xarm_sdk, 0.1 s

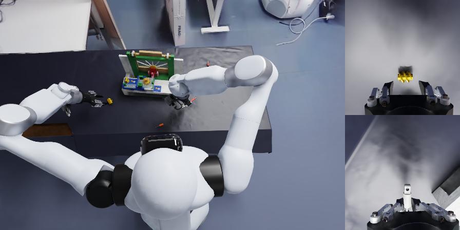R 429 -129 55, 10 -15 -98, 84 54 0, 16. L 502 350 58, 26 -42 -87, 86 50 1, 53. Camera -28 -21 1167, 34 -2 -94, -9 -100 -1
right.set_servo_cartesian([429.0, -129.2, 55.0, -179.8, 10.5, 122.8])
right.set_gripper_position(149)
left.set_servo_cartesian([501.8, 350.5, 57.8, 179.3, 29.6, 120.0])
left.set_gripper_position(502)

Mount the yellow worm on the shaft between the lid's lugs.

right.set_servo_cartesian([428.9, -129.4, 54.8, -179.8, 10.5, 122.8])
right.set_gripper_position(0)
left.set_servo_cartesian([500.7, 349.7, 57.4, 179.5, 29.5, 120.3])
left.set_gripper_position(510)
